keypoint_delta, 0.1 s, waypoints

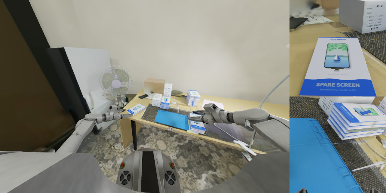R 392 448 524, -34 58 74, 73 -34 59, 69. L -169 529 661, 64 35 68, 73 0 -68, 114. Base. Camera 565, 0 46 89, 100 0 0

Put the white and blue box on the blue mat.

R499501499497500500505497504 L505505507496498503505499495 B500500500
